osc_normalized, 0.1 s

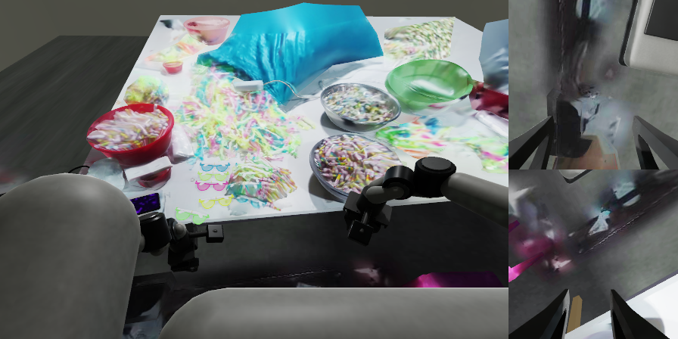R 411 -213 176, -7 5 -100, 50 86 1, 34. L 376 225 88, 2 -17 -99, -98 -19 1, 66. Base. Camera 61 58 757, 70 0 -71, 0 -100 0

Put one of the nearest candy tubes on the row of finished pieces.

[0.000, 0.000, 0.000, 0.000, 0.000, 0.000, 0.25, 0.000, 0.000, 0.000, 0.000, 0.000, 0.000, -0.44, 0.033, -0.003, 0.000]
